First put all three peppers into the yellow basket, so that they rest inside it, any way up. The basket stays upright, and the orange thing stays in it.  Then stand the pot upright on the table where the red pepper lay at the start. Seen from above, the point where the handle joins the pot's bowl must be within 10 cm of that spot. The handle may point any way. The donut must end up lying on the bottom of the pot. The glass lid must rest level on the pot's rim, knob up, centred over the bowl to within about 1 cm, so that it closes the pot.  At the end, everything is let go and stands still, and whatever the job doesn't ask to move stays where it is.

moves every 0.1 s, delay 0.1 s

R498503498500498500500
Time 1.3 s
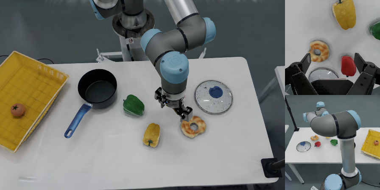C564 R523715334508600495575491434088

R491510494500494502500
R482520487500487503500
R474529482500482504500
R468534480501478504500
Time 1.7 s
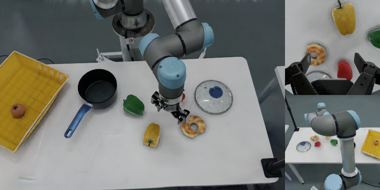C564 R518721331505600497583494445088

R466536481502478505500
R468534483502479504500
R473529486501482503500
R482519491501488502500
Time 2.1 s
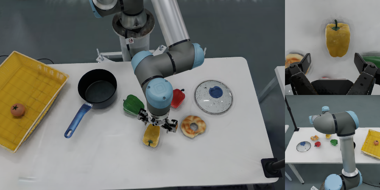C564 R508732326501600500594499466088

R492508495500495501500
R498501499
R500500500
hold
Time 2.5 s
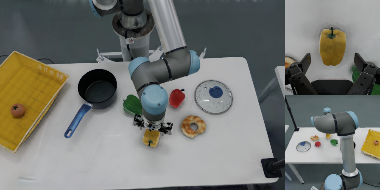C564 R504736324500600500596500473088

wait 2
R500505500
R500511500
R500516500
R500518500
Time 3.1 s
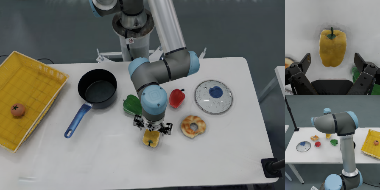C564 R504738324500600500596500473088

R500518500
R500518500
R499518500
R499518500
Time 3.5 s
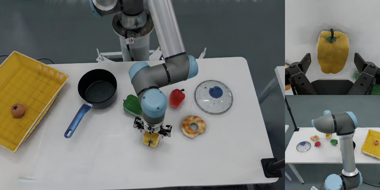C564 R504744324500600500596500473088

R499512501501500500460
R500506501501500500460
R500501501500500500460
R500501499500499500473
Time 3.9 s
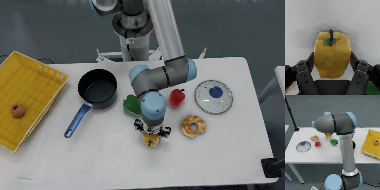C564 R504747324500600500596500473065

R500501500500499500485
R500501500500500500485
R500501501500500500485
hold
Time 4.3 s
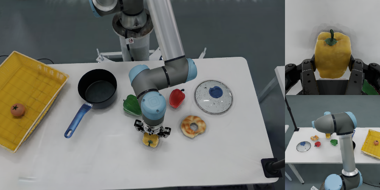C564 R504747324500600500596500473059

hold
hold
hold
R500487501
R500473501
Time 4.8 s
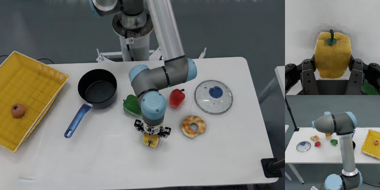C564 R504747324500600500596500473059

R491452499500505500490
R482442497500509500490
R467441496500516500490
R460446496500519500490
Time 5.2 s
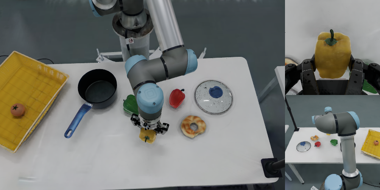C564 R499728324500600500593500464059

R471468497500514500490
R488485498499506500490
hold
hold
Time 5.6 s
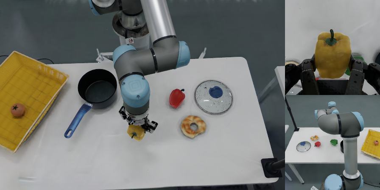C564 R491720323500600500588500452059

hold
hold
R490498500500502500490
R461496500500510500490
R419493503500520500490
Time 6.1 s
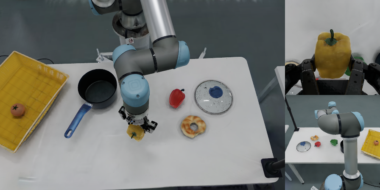C564 R489720323500600500587500451059

R380490510500530500490
R354488523500537500490
R400492520500526500490
R394491531500528500490
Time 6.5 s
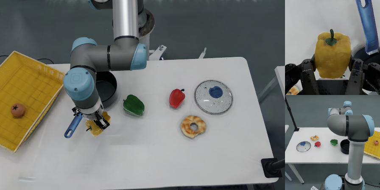C564 R448716328500600500564500423059

R380490546501533500490
R393491542501529500490
R404491549500528500490
R405491558500528500490
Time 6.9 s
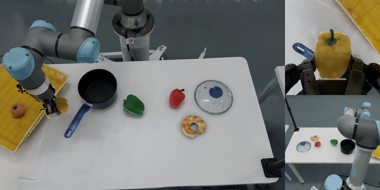C564 R411713342500600500533500406059

R415493553500526500490
R435494548500521500490
R446494544500518500490
R445494546500518500490
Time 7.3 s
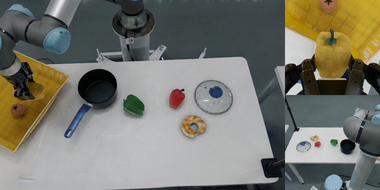C564 R382711360500600500503500400059

R477498521500508500490
R495499505
hold
hold
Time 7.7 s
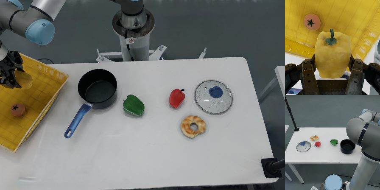C564 R373710369500600500492500400059

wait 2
R499520498
R498563496
R499602499
R501596503
